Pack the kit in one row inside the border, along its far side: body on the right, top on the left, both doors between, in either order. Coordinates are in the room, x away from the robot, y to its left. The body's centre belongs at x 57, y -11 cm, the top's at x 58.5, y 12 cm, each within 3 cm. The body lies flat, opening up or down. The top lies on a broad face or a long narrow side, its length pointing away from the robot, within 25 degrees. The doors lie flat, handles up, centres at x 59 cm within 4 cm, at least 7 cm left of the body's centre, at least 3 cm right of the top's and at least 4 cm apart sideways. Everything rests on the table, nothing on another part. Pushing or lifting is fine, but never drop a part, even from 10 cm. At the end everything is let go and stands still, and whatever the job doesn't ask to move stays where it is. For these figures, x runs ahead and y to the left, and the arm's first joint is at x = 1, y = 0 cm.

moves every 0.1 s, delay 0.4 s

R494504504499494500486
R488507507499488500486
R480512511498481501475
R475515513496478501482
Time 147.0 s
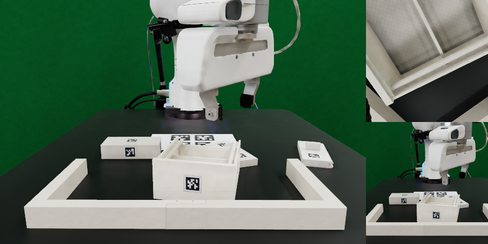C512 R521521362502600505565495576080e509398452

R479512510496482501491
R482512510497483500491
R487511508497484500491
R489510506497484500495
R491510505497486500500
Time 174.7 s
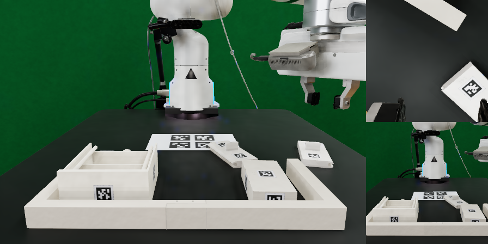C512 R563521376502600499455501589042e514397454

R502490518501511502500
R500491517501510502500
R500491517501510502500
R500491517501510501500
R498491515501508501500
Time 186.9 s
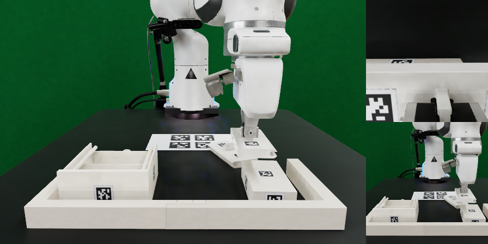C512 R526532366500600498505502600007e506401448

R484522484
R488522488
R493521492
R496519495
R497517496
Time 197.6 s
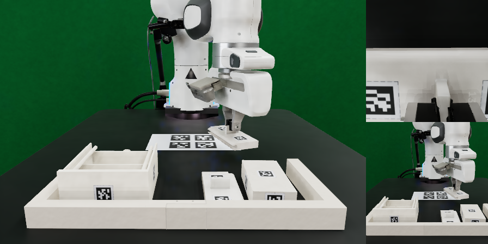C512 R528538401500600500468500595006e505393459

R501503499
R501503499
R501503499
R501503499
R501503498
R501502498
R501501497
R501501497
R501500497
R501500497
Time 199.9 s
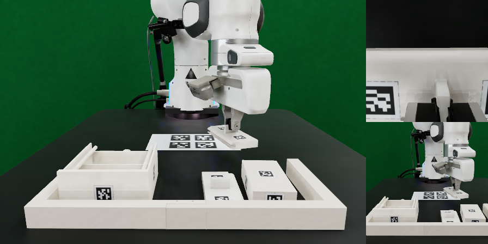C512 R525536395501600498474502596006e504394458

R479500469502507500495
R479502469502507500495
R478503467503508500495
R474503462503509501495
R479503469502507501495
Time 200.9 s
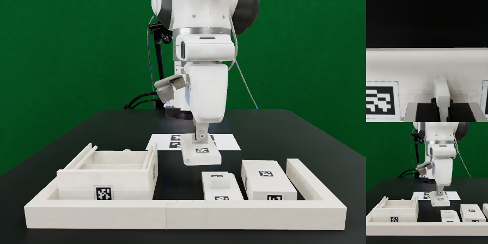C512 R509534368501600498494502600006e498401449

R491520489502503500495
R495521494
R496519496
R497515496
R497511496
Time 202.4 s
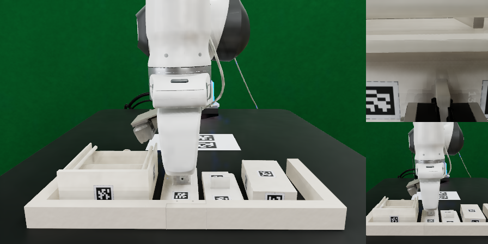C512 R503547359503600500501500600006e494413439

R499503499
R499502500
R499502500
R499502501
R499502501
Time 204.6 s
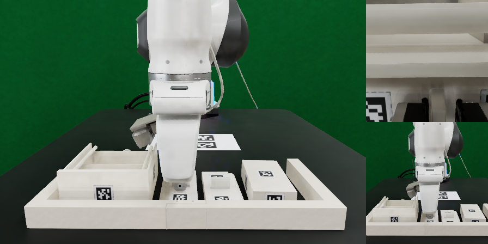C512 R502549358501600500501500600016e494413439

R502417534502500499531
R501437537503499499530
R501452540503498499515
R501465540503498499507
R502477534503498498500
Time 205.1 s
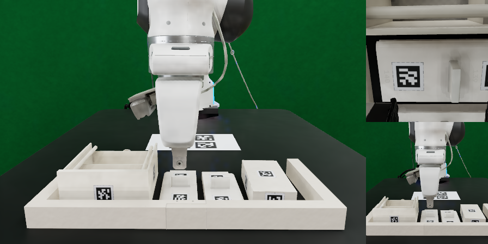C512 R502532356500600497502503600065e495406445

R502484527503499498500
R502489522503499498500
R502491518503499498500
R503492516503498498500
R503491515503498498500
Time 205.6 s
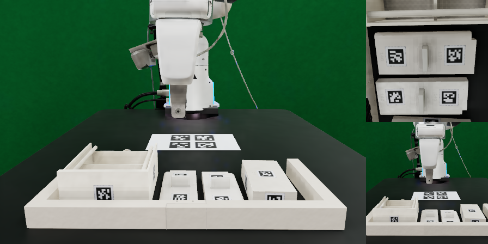C512 R502520362499600497502503600079e497397455

R502491513
R500492509
R500495506
R500499502
hold
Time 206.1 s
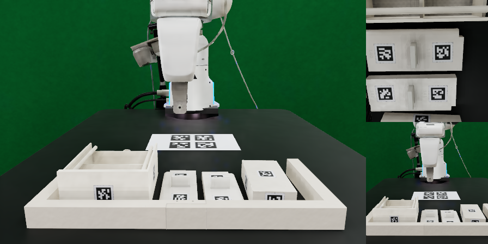C512 R502519366501600499501501600079e498395457

R500503498
R500503497
R500502497
R500502497
R500502497
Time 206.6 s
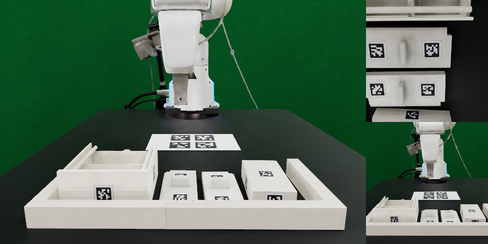C512 R502517368500600500500500600079e498393460

R500502497
R500502497
R500502497
R500502497
R500502497
R500501497
R500500497
R500500497
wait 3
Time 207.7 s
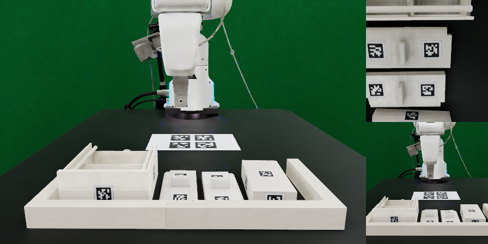C512 R502518367501600500500500600079e498394459

hold
hold
hold
hold
hold
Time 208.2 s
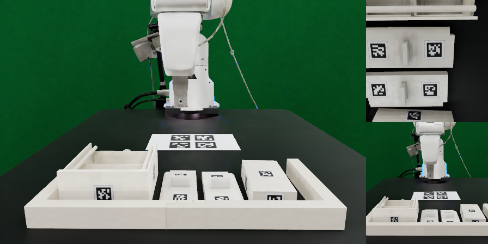C512 R502518367501600500500500600079e498394459

done
